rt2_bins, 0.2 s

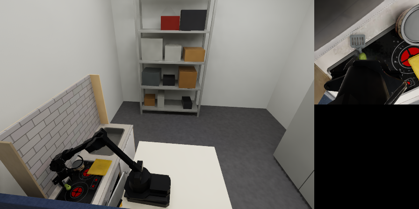R 394 29 41, -1 1 -100, -55 -84 0, 37. Camera -149 466 806, 11 -86 -50, -99 -13 0

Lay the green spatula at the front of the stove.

0 128 128 128 128 128 128 90
